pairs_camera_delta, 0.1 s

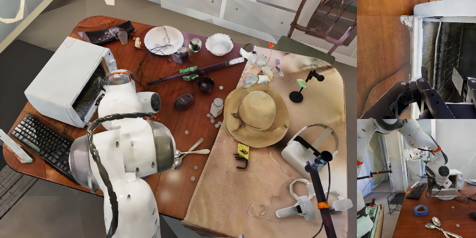R -347 -55 1148, -78 3 62, -53 -55 -64, 36. Camera 1114, 0 -46 -89

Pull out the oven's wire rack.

position x=-6 y=-8 z=+10 rotation rx=+1.2 ry=-0.6 rz=+1.5
